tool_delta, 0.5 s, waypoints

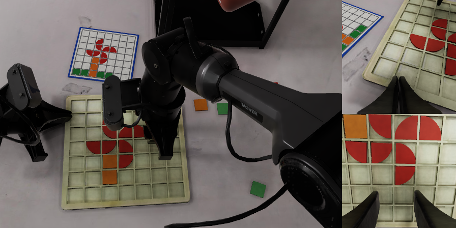R 31 661 310, -10 99 1, -12 -2 99, 38. L -131 687 337, 76 56 33, 40 -1 -92, 0. Camera 702, 9 89 45, 100 -10 0

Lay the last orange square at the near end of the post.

R398556502500507498501 L471508502498490497500
